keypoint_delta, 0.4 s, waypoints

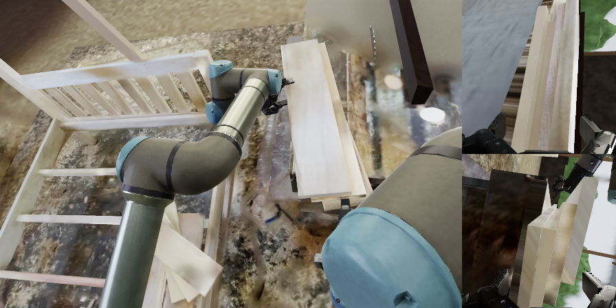R 127 826 352, 14 14 98, -16 -97 17, 87. L 25 818 815, 83 33 46, 29 -94 15, 87. Camera 861, -19 80 57, 97 23 0

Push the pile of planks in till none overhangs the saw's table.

R502493498510520486488521507 L514485482505532498478528484
